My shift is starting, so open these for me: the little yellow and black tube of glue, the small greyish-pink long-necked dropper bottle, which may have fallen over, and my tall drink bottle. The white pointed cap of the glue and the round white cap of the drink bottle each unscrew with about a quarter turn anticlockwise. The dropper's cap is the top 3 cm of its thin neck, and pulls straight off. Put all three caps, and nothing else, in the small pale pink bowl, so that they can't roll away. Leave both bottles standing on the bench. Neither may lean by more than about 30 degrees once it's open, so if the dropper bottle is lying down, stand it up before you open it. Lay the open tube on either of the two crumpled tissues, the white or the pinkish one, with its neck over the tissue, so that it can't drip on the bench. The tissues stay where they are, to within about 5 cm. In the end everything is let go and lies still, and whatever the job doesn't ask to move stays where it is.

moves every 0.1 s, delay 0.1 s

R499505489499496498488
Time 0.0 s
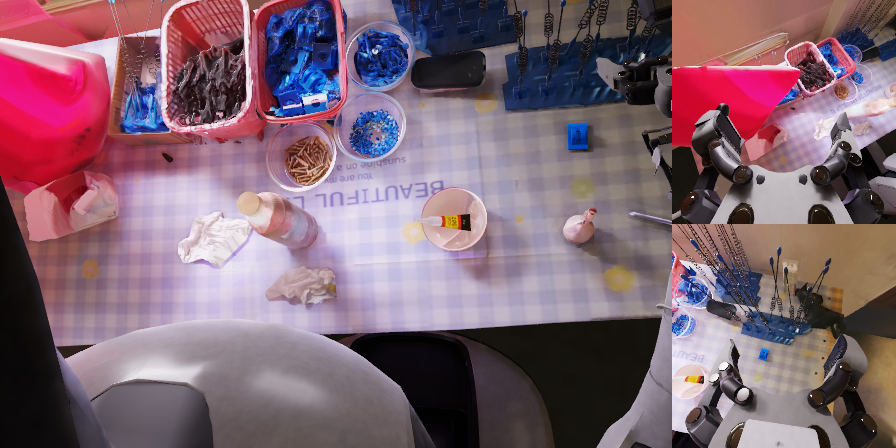C570 R544664334485557581598497521121e532658214 L346631319535559573591498458121e342635209

R497509478499492495489
R490513472498488493476
R482514471496486493481
R486510481497490495488
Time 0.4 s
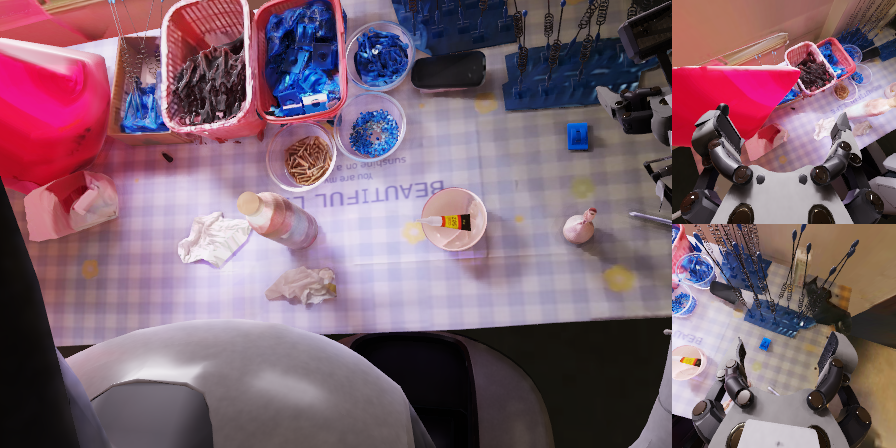C570 R540668325477561576593491536095e534657208 L346631319535559573591498458121e342635209

R481509485497490494481
R472510485496487494483
R475509487497488495489e516492489
R475509488497489495482e518490490
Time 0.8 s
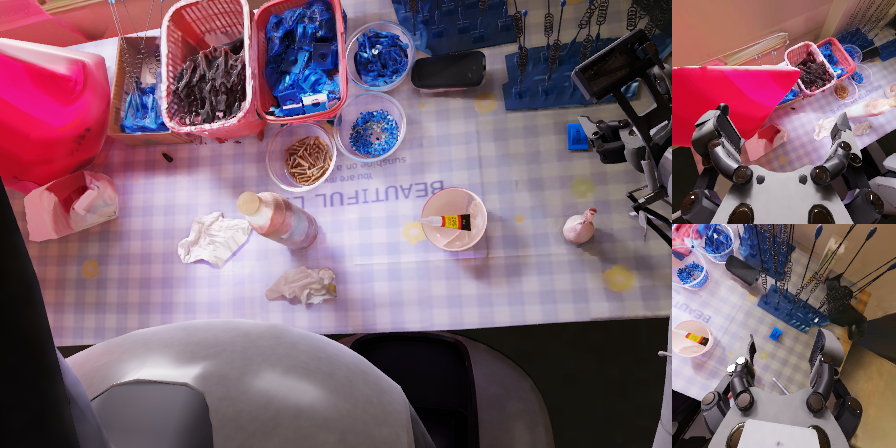C570 R531672319470565570586486550077e537655203 L346631319535559573591498458121e342635209

R470511486496487493483
R472509488496488494489
R473510488497488495481
R470511487497487494483e519490499
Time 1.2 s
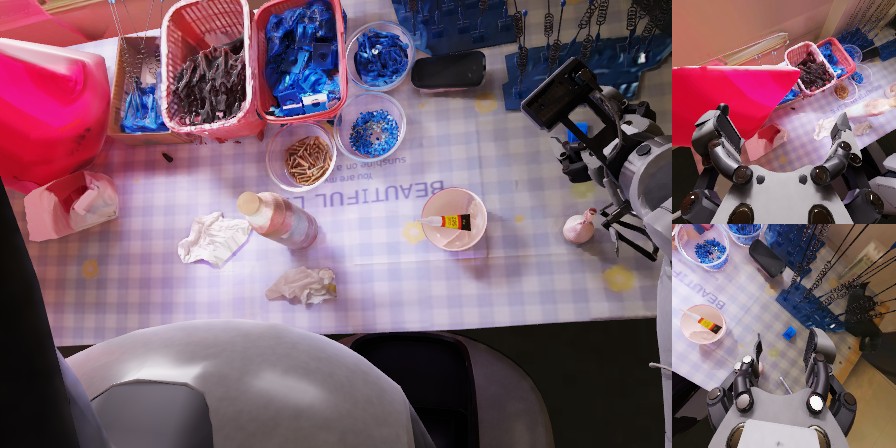C570 R521676314465571561575482563055e542652201 L346631319535559573591498458121e342635209

R472510487497489495489e522489500
R474511486496487494483
R472513485496486494484
R475510488498488495490
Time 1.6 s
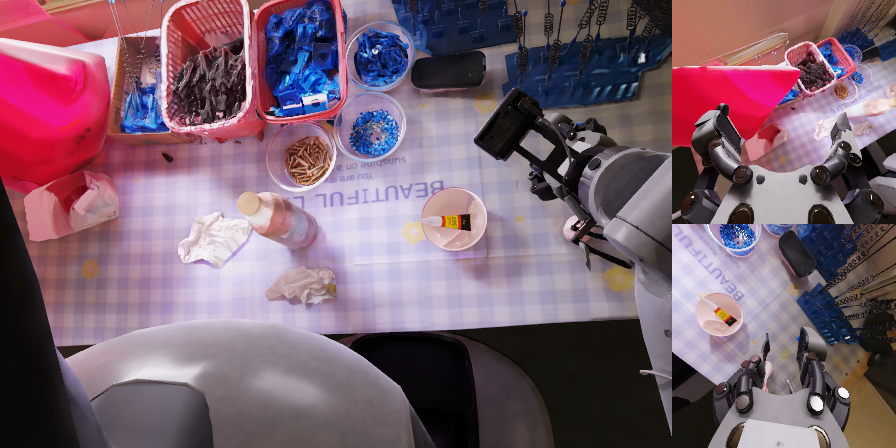C570 R509681309461577551562481576031e548649202 L346631319535559573591498458121e342635209

R476511487498488496500e518491507
R474514485497486495500e522488511
R480512487497488495500
R481514487497487495500
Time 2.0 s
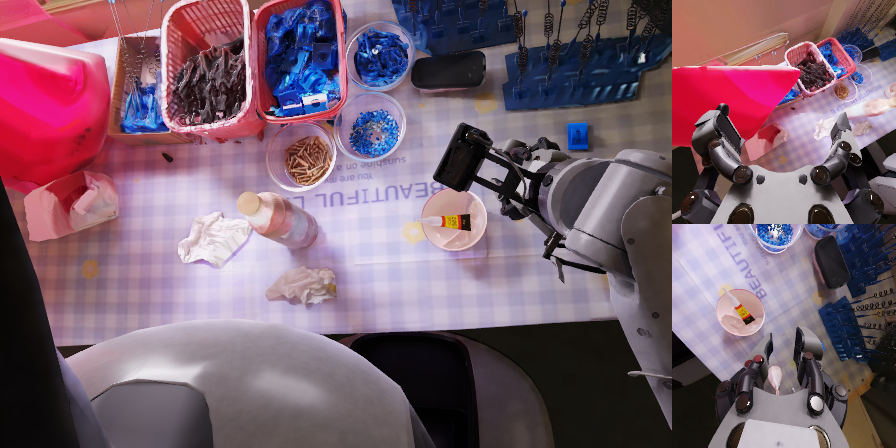C570 R500685303457581541547481586029e553647206 L346631319535559573591498458121e342635209

R478518485497485495500
R482514488498489496500e514492514
R484514490497490496500e516491518
R486517490497488495500
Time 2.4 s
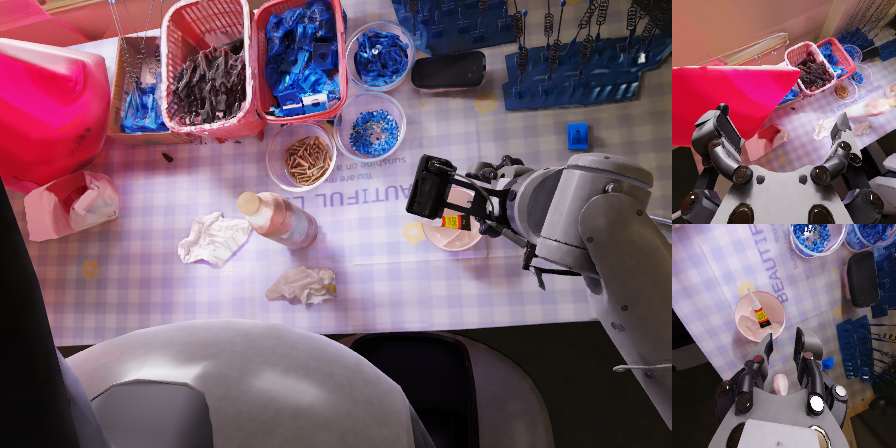C570 R492691298456584531531482593029e556646210 L346631319535559573591498458121e342635209

R485517490497488496500
R491509495498494498500e508495514
R492507496498495498500e510493515
R495509496498494497500
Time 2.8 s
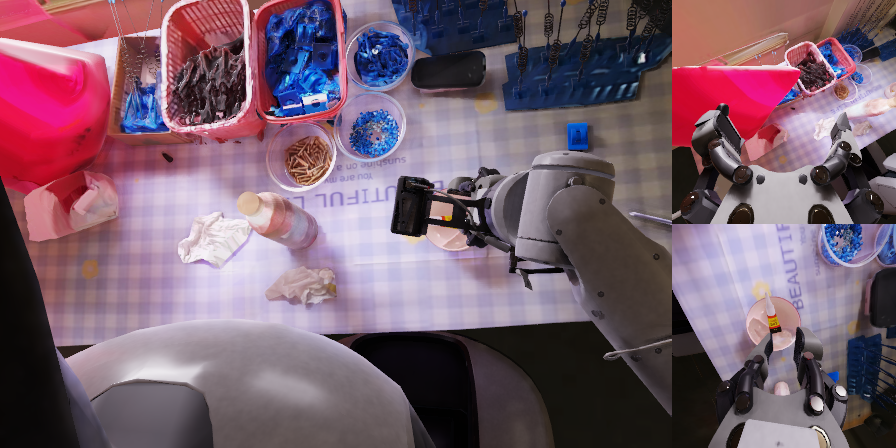C570 R487696295456587523519484597029e558645216 L346631319535559573591498458121e342635209

R494510496498494497500
R494508498499496498500
R494506498499497499500e507494513
R495506498499497499500e509491515
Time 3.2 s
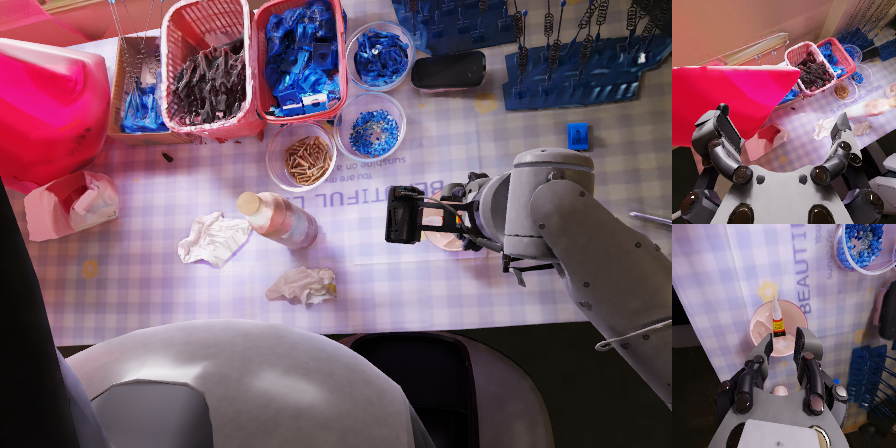C570 R484699293457588518513486598029e558644220 L346631319535559573591498458121e342635209

R499506498499496498500
R498506498499496498500
R497504499499497498500
R497502500e503496508
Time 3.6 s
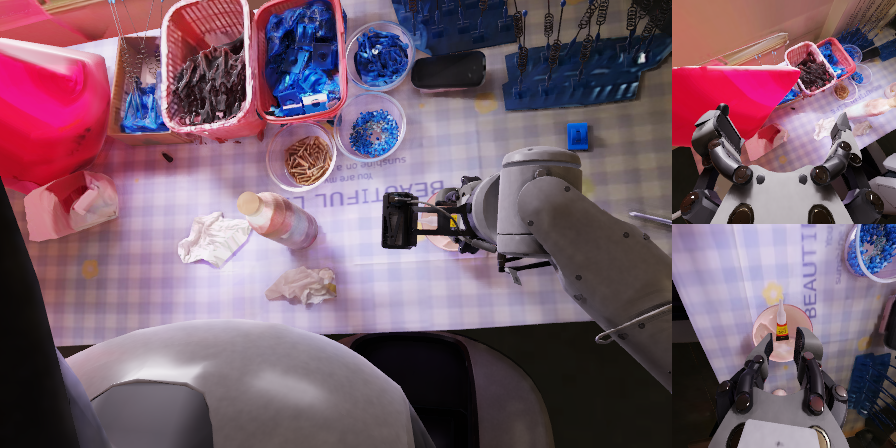C570 R484701293459590515507487599029e560642224 L346631319535559573591498458121e342635209

Re505495506
hold
hold
hold
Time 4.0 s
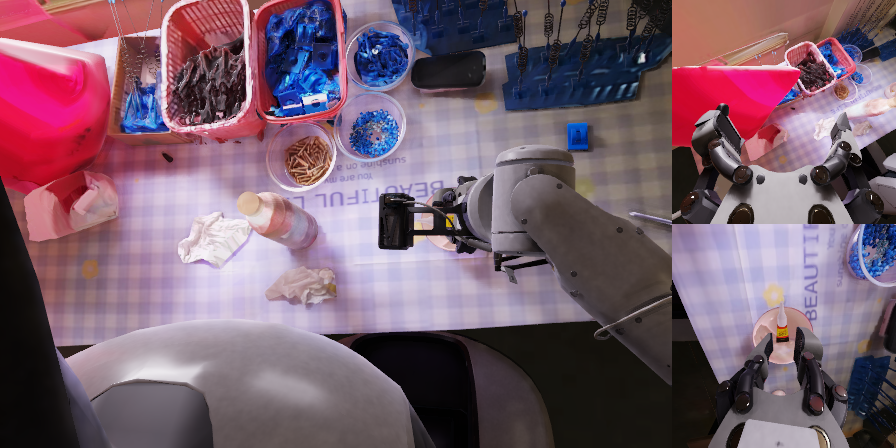C570 R483701293459590515507487599029e560642225 L346631319535559573591498458121e342635209

hold
R501503499
R501506499
R501509499499500500500
R501509498e505495506
R500508498499499500500e506493508
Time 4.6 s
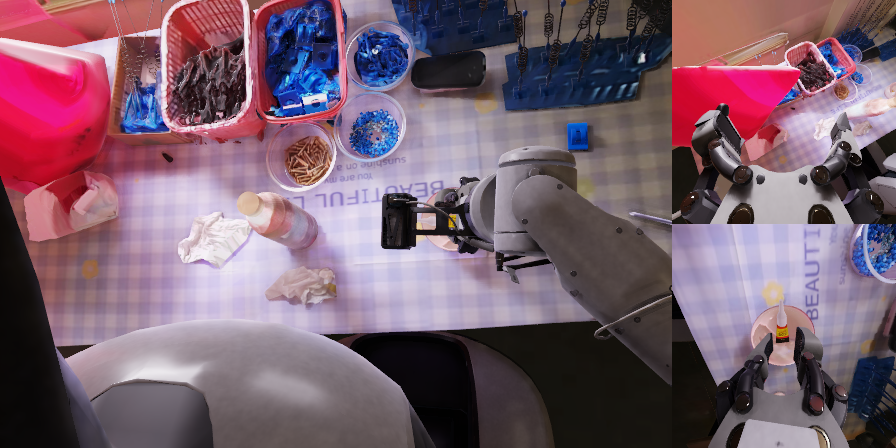C570 R483704292458589514507488599029e561641225 L346631319535559573591498458121e342635209

R503508500
R502506501499499500500
R501506500
R500506501
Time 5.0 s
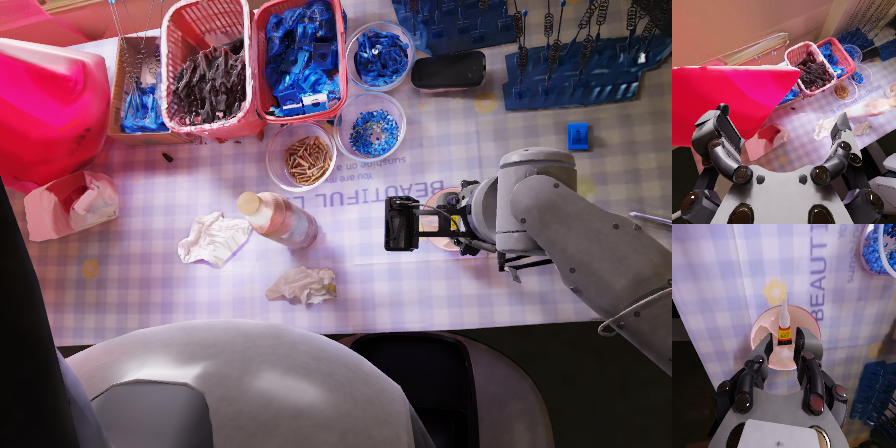C570 R484706292458590512506489599029e562640227 L346631319535559573591498458121e342635209

R499507500e503496506
R499508499e504495506
R502508500
R501506500
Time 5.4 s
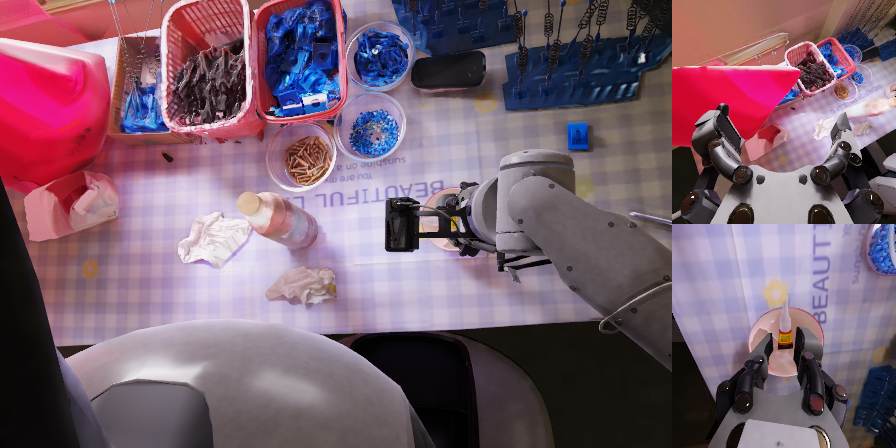C570 R484709292457590512506489599029e562639228 L346631319535559573591498458121e342635209

R501503500500500499470
R500501500500500499470
R500500501500500500482
R499500500500500500482
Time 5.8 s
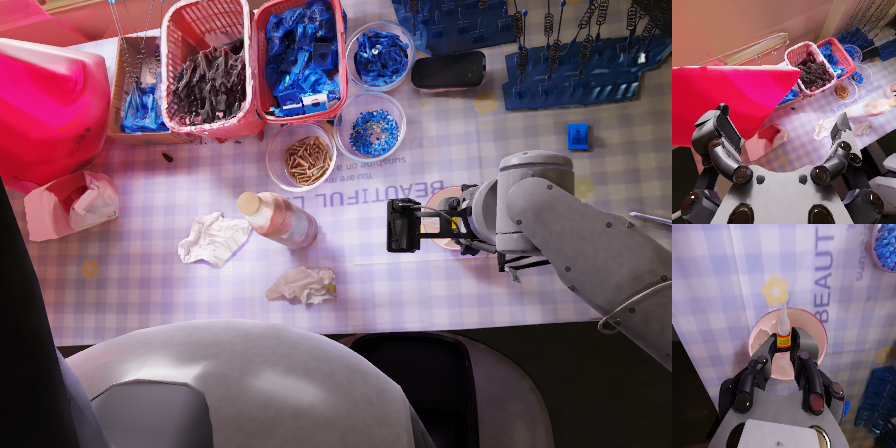C570 R484710292458590512506489599018e562639228 L346631319535559573591498458121e342635209

R500500500500500500483
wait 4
R500499500 L514504499499503500493
R499497500 L529507497498506500493
R499495500 L537510496497508500483e490486488
R499494500 L537510496497508500487e486480486
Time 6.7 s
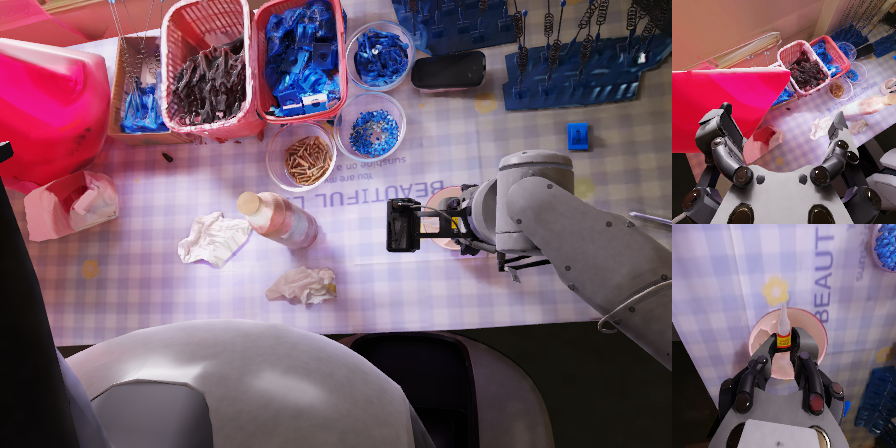C570 R484709292458590512506490599018e563639229 L355633318540559570588497453110e342634208

R499494500 L537513494496509501492
R500495501e506493505 L526509496497506501500
R500494501e506492505 L525508497498506501488e490487497
R501493501 L531509497498507501488e488485498
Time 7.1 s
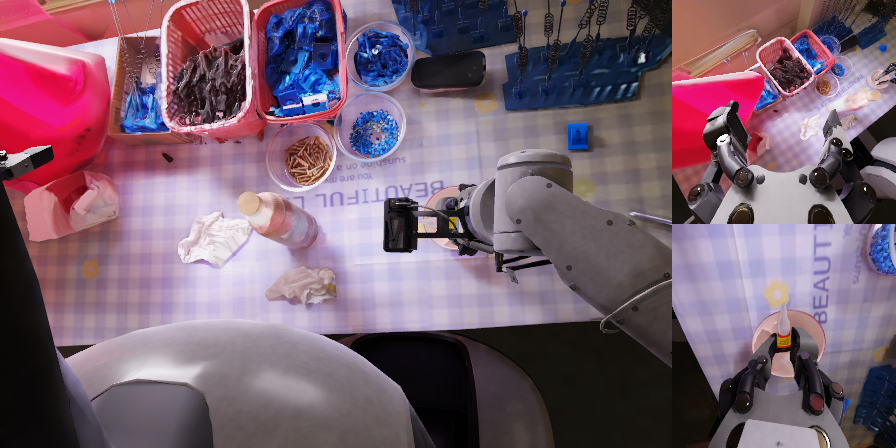C570 R484707292458590512506490599018e563638230 L367636317546562564583496445098e338629206

R499492500 L537513494496508501492
R499494500 L525508496497506500500
R499494500 L525507496498506500488
R500493500 L531508496498507500488
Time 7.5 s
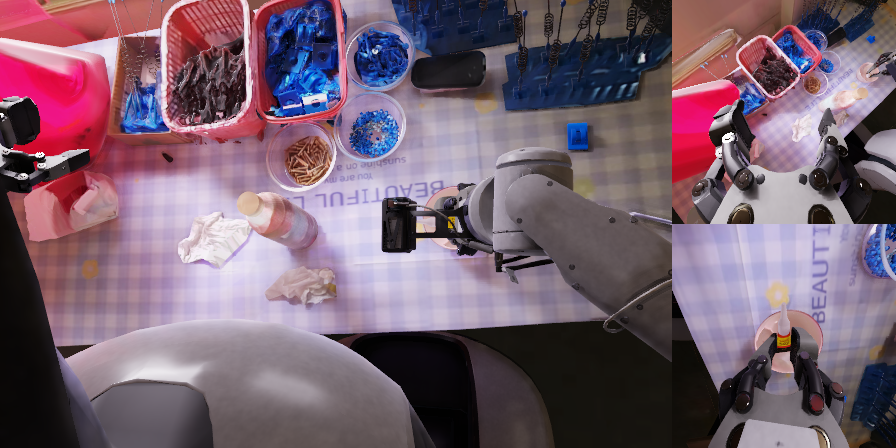C570 R483705291458590511505490599018e564637230 L379640315551565557578493438087e335626207

R500491501 L537510495498508501492
R500493502 L525507497499505501500
R501494503503502500490 L526507496499506500488e493493509
R502494503505504501490e508492495 L531509496498507500488e491492513
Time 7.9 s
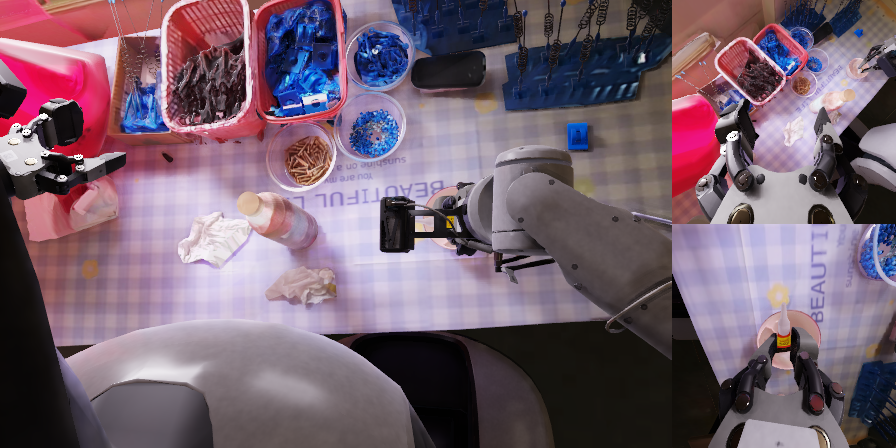C570 R483703292458590513507488599018e565636230 L390643314555566551573492432075e333624210

R502493500505504501490e509491493 L536511494497508500492
R503496498503502500490 L525507496499506500500
R502495499504503501490 L525507496499506500488
R503494502506506501490 L530509496498507501488
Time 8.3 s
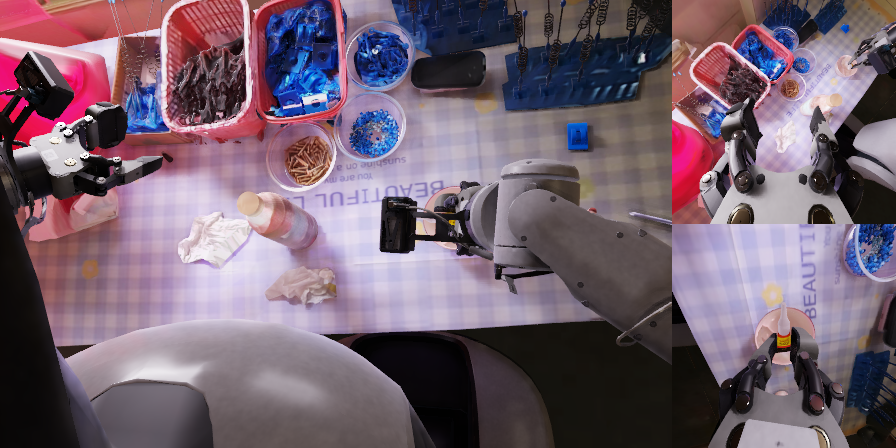C570 R484701293458588522512482598018e568634228 L402647312560567544566490426064e331622215

R504493501506506501490 L536511494498508501492
R502495499504504501490 L525507496499506500500
R503495500504504501490 L525507495499506500488
R503494501505505502490 L530509496499507500488
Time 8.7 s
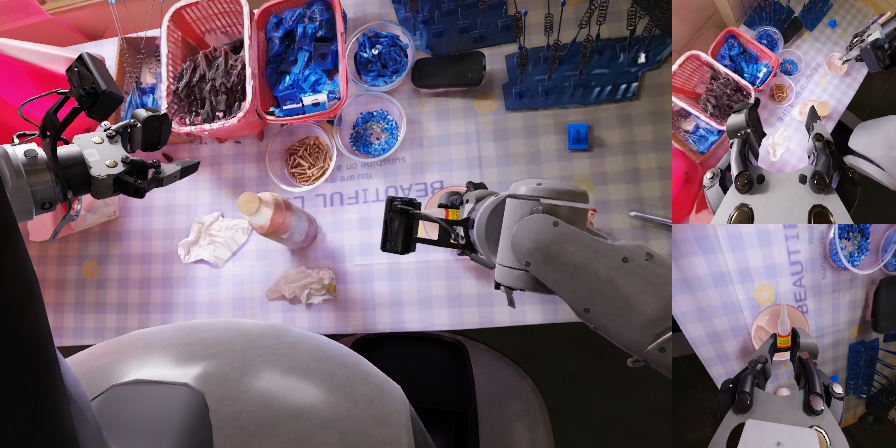C570 R485699294459586531520475595018e570632224 L413650310563568537560488421052e330623223

R504494501506505502490 L536511494499508500492
R503497499504503501490 L525507497499505500500
R503497499504504500490 L525507496499506499483
R504495501506506501490 L529509496499507499483
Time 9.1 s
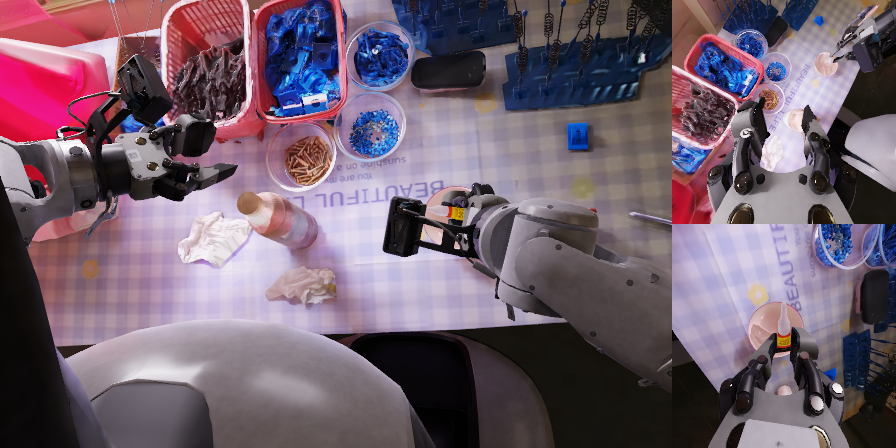C570 R487697295460583540527469591018e572629221 L425654308566569530552487416039e333626230

R504495500507506502490 L536511494498508499489
R504498498504503501490 L525507496499505500500
R504498498503503500490 L525507496499505500500
R506496501506505501490 L530510496499506500500
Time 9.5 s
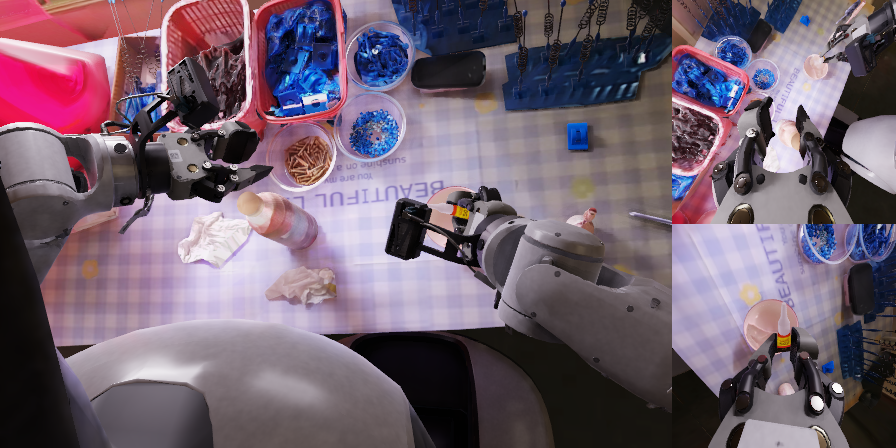C570 R488696295462579549533462587018e573627218 L436658306568569523545485412028e339633237

R506496500507506502490 L537511494499508499500
R505499498504504501490 L525507495499506499500
R504498498503503500490 L524507495499505499500
R506496500505505501490 L529510495499506500500
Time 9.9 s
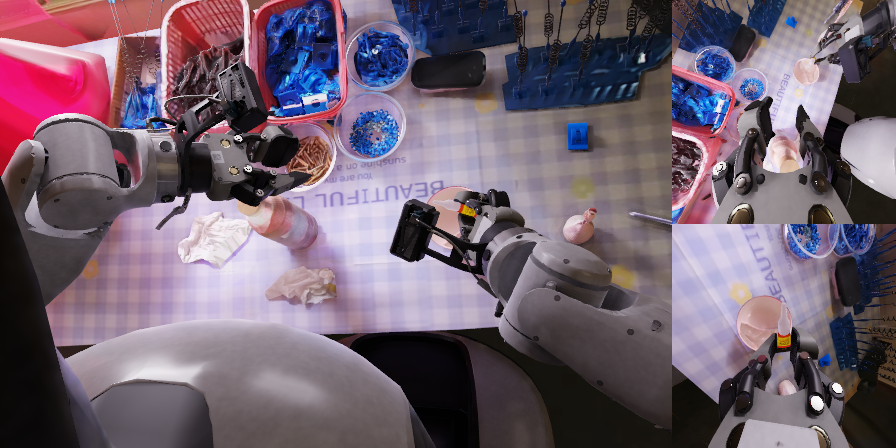C570 R491694296465574557540456581018e574625216 L447662304570569517537484409028e346638242

R506497500506506502490 L536512493499508499500
R505499498504503501490 L525508496499506499500
R505498498504503500490 L525508496499505499500
R507496499506505501490 L530510495499506500500
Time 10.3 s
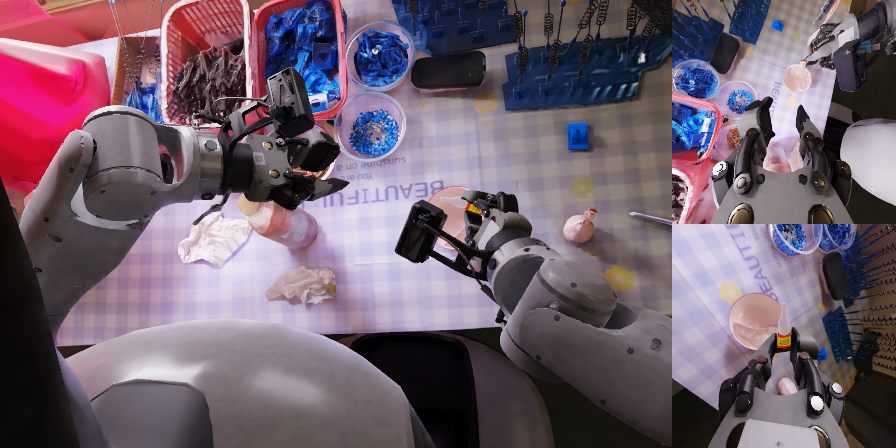C570 R493693297468569565546451574018e575624214 L458666302572569509529482406028e354642247

R506497497506506501490 L536512492499508499500
R504500496503504501490 L524508495500506499500
R504498496503503501490 L524509496499505499500
R507495498505505501490 L529511495499506500500
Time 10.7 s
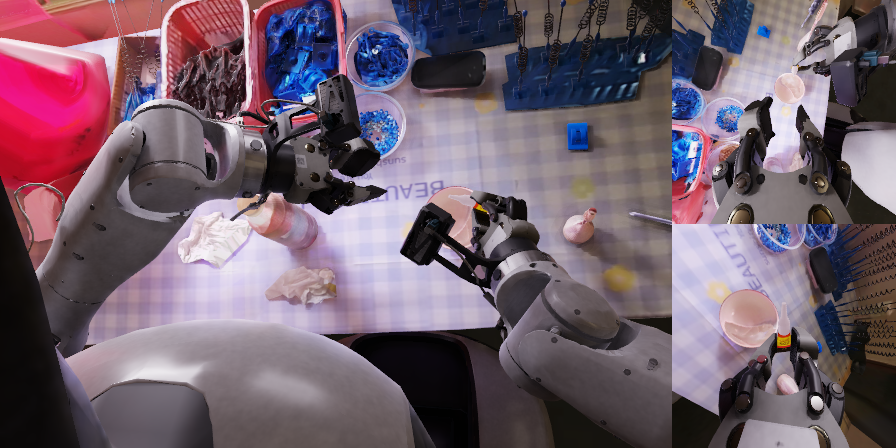C570 R496692297472563572552446567018e575623212 L469670300573568502520481404028e363645251

R507495497505505501490 L534512493499507499500e523503515
R504497496503503501490 L525508495499506499500e516500512
R504496497503503501490 L519508497500505500500
R504495498503503500490 L518506497500504500500
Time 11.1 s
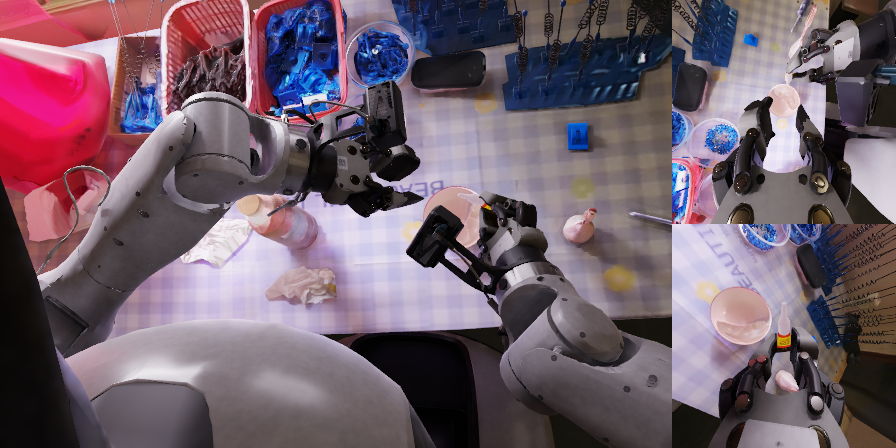C570 R499690297477558578556443560018e576621210 L480674297574567495512480403028e370646255

R502496497502502500490 L517506496499504499500
R502497497502502501490 L514505498499503499500
R502498498502502501490 L511504499
R501498498 L509503498500502500500
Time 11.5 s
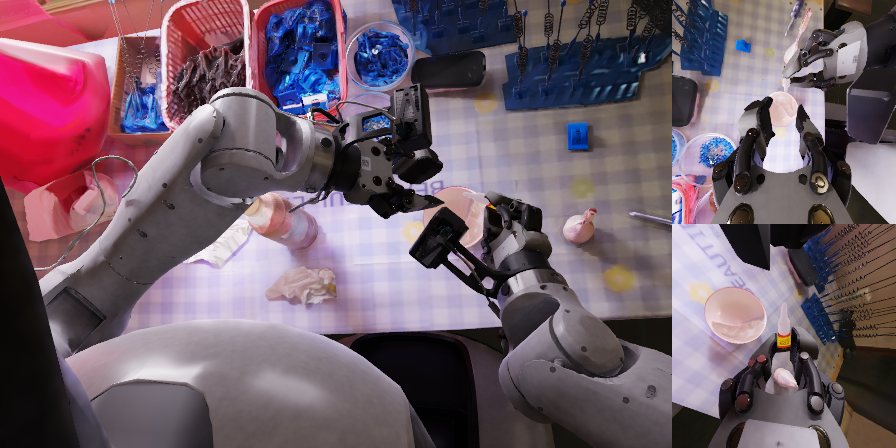C570 R500688296479556580559441556018e576621210 L485676296574567491508479403028e374646257

R501498498501501500490 L507502499
R501498499 L506502500
R501499498501501500490 L506502499500501500500
L506502499
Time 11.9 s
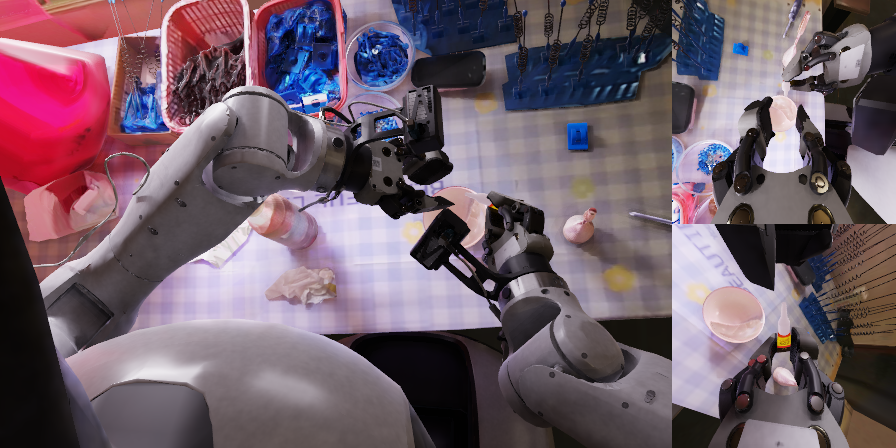C570 R501688296480554582559440554018e576620209 L488677296574567490506478403028e376647258

R500499498 L505502499500502500500
R500499499501501500490 L504501499
Re498502496 L503500500
hold
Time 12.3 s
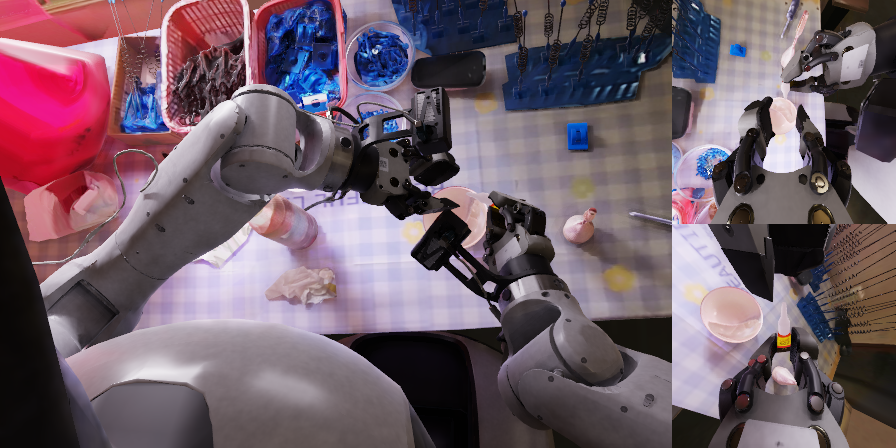C570 R501687296481553582560440553018e576621209 L489677295574567489505478402028e378646259

hold
hold
hold
L506505498495495500500
L512509497490491501500
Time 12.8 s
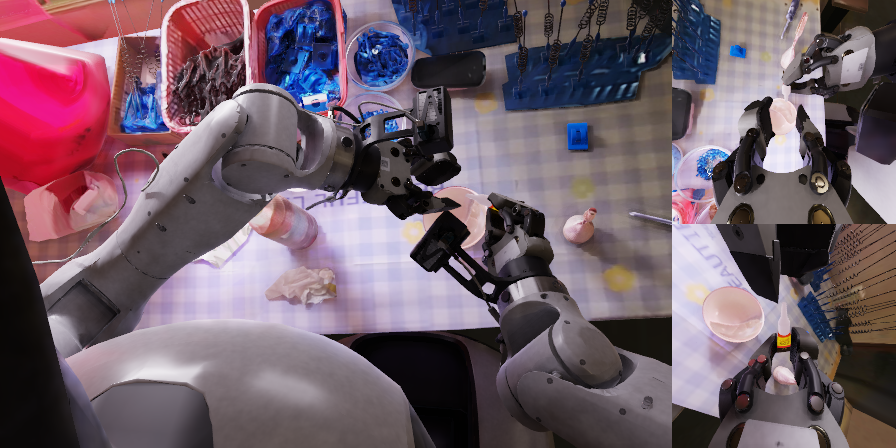C570 R501687296481554582560440553018e576621208 L490678296574567490508476403028e379647259

L509508495492494501500
L508506496492495501500
L507507497491493501500
L508506497491493501500
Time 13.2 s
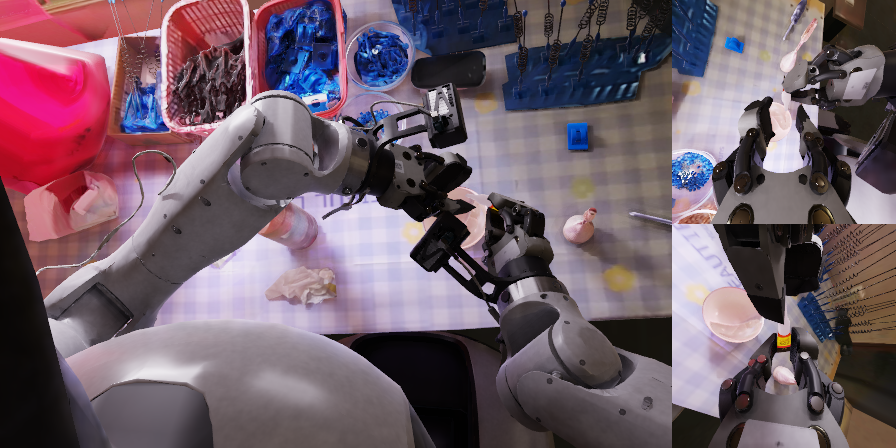C570 R501687296481553582560440553018e576621208 L494681294574566489518465408028e382648257

L504504497495496500500
L504503498498499500495
L504504499499499500495
L504504499
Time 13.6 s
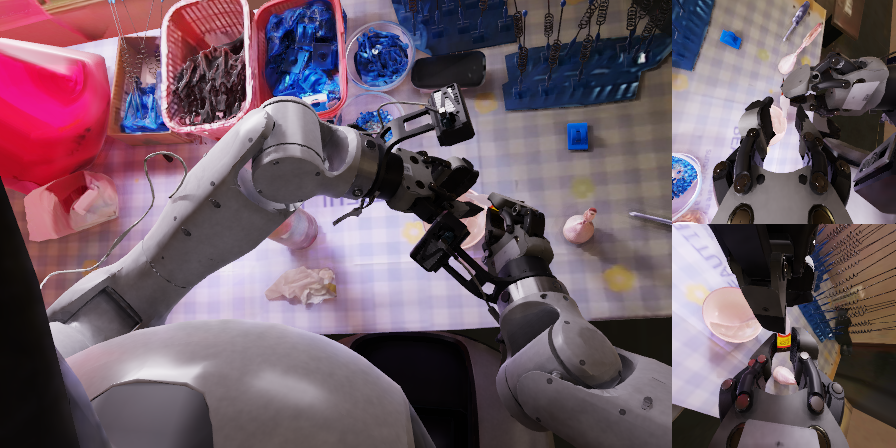C570 R501687296481553582560440553018e576621208 L496682293574566488521460411024e384649256

L504504499
L504504499499499500500
L504504499498499500500
L502503499
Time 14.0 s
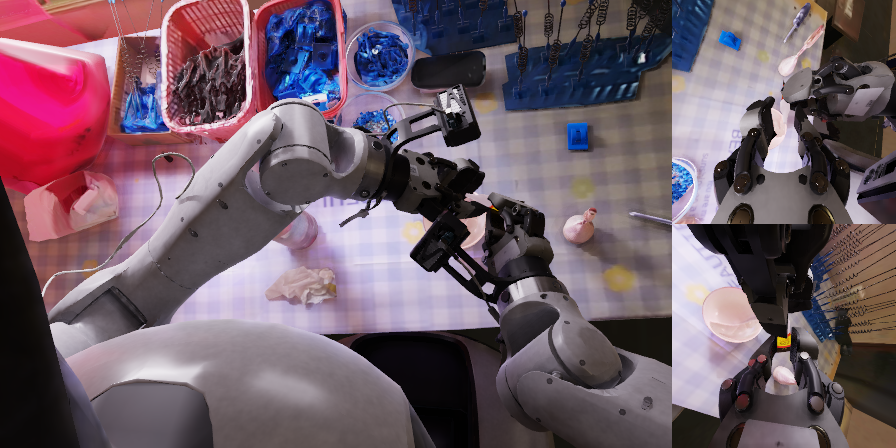C570 R501687296481553582560440553018e576621208 L497683293574566488522459411024e386649256

L501502499499500501476
L501500499500500500476
L500500500500500500487
L500500500500500500488
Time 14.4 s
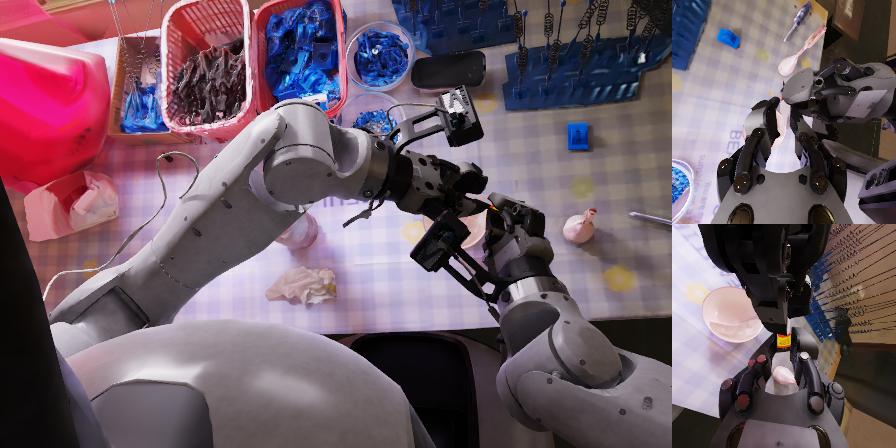C570 R501687296481553582560440553018e576621208 L498684293574566488522459412012e386649256

L500500500500500500488
L500500500500500500488
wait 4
R500500500500500500514
R500500500500500500509
R500500500500500500507
hold
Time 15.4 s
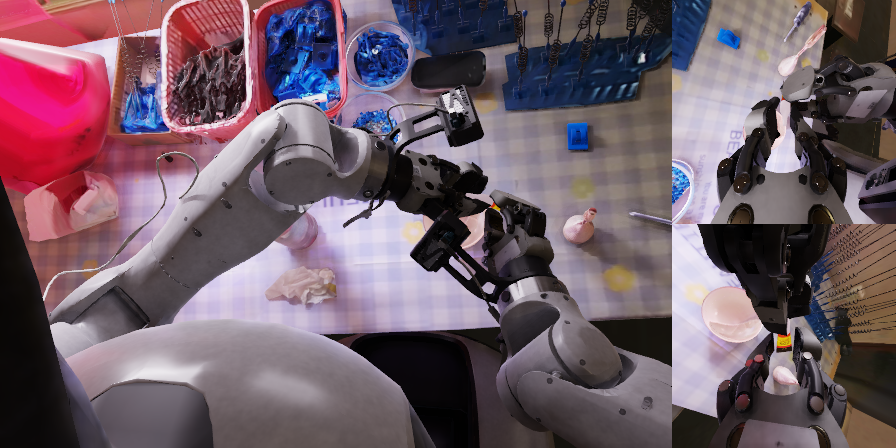C570 R501687296481553582560440553026e576620208 L498684293574566488522459412012e386649256

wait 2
R502501500502495504500
R503503499504489508500
R509505499503493504500
R510506499502494502500
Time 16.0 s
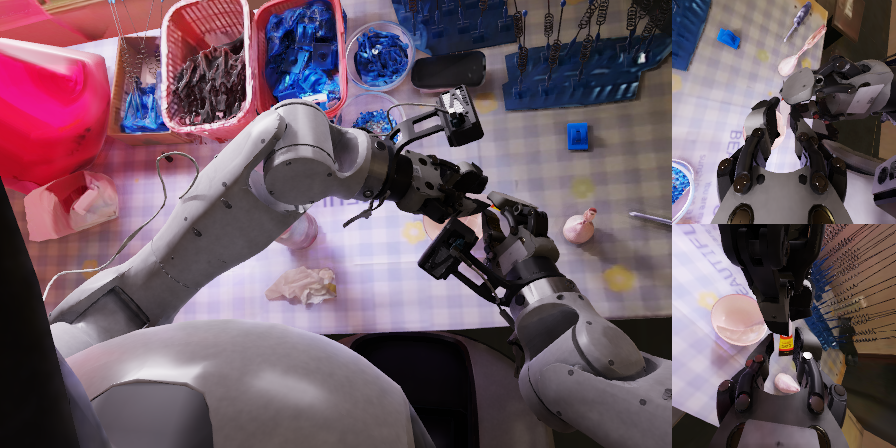C570 R501688296469549582559442556026e578615209 L498684293574566488522459412012e386649256

R505504500503492506500
R508504500502495503473
R507503500501499500473
R502501500500500500483
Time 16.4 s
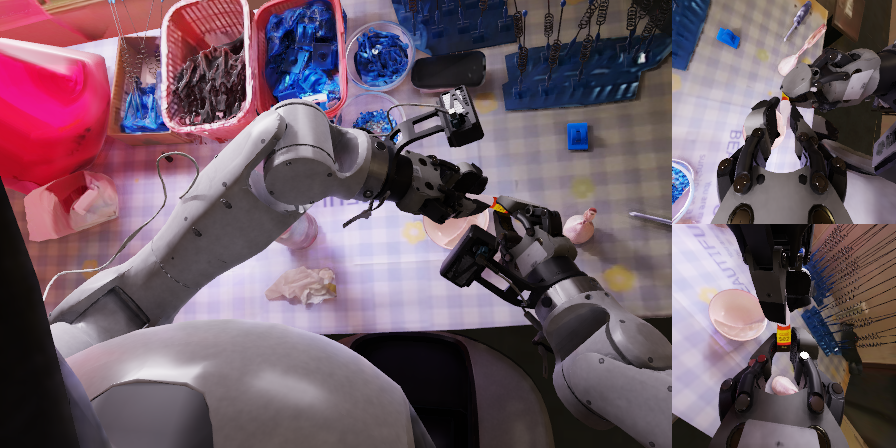C570 R502688295461544581558444559017e580612210 L498684293574566488522459412012e386649256

R501501500500500500483
R501501500500500499483
hold
hold
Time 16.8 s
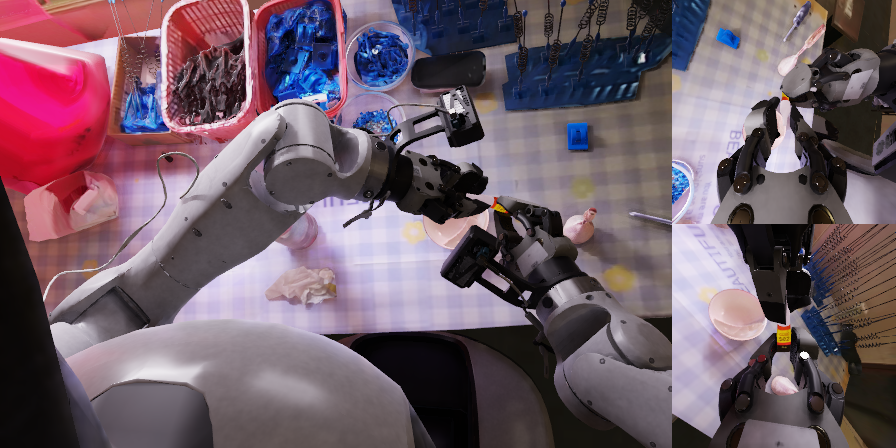C570 R502688296461544581558444559017e580612210 L498684293574566488522459412012e387649255

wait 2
R501501500501501500490 L500500499492493501490
R501501500503503500490 L500500499483486503490
R501500500503504499490 L500499499480483503490
R501501499503504499490 L500499499480483503490
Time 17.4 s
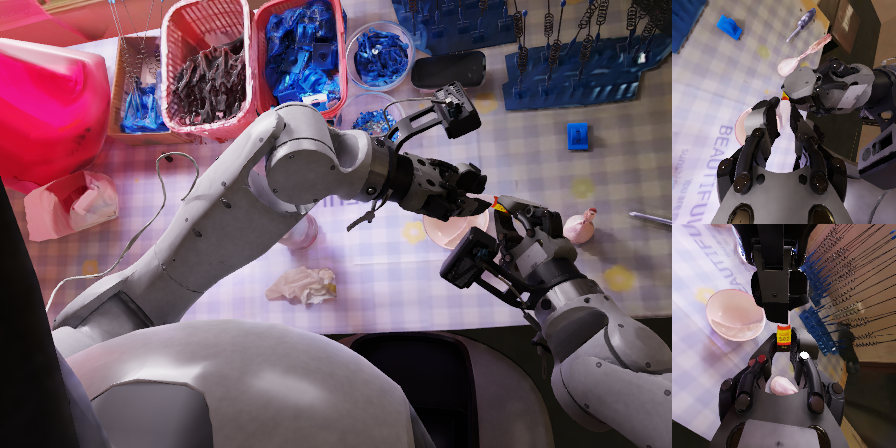C570 R502688296464542583559441555017e579613209 L498684293574566488538444426012e389651253

R500501499503503500490 L500499499480483503490
R500501500504503500490 L500499499480483504490
R501501500504503500490 L500499499480483503490
R501501500503504500490 L500499499480483503490
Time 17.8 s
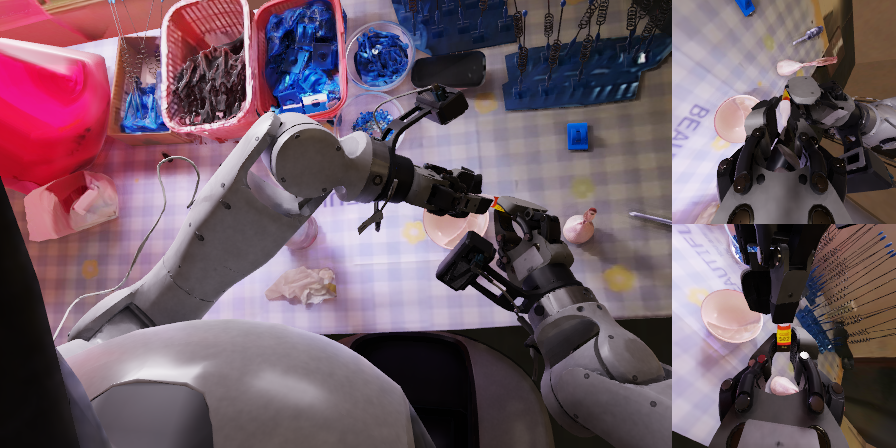C570 R502688296467537587561438550017e578616208 L498683292574566487556429457012e392652249

R501501499503504499490 L500499499480483503490e504502495
R501500500504504499490 L501499500480483503490e503501496
R501501500504503500490 L500499499481483503490
R501501500504503500490 L501499500481483503490
